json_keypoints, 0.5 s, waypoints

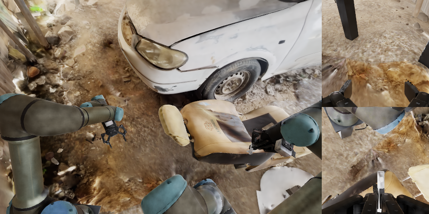R 290 -410 524, 8 31 -95, 42 85 31, 4. L 419 237 192, -63 -44 -64, -58 82 0, 88. Camera -51 -57 1171, 63 4 -78, 7 -100 0
{"right": {"points": [279.8, -447.0, 638.2, 284.6, -420.4, 520.7, 294.7, -399.9, 528.2]}, "left": {"points": [495.0, 290.0, 268.7, 388.5, 280.7, 192.1, 450.4, 192.7, 192.3]}}

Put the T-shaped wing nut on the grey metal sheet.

{"right": {"points": [348.3, -623.5, 545.6, 351.8, -603.9, 426.8, 362.8, -587.6, 431.5]}, "left": {"points": [495.3, 289.9, 268.5, 388.7, 280.8, 191.9, 450.6, 192.7, 192.0]}}
